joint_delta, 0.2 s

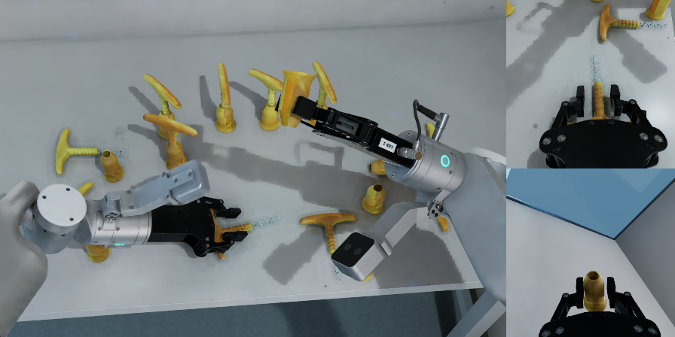R joints 54 26 -50 -53 -81 -39 -72, 531 -51 356, 4 84 55, -61 -41 67, 28. L joints -58 21 73 -41 -42 -4 -53, 574 20 21, 22 -86 -47, -97 -24 -1, 29. Camera 149 1 870, 52 -1 -85, -1 -100 1

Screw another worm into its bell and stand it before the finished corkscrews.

R500500500500500500500472 L504489502520501489497495
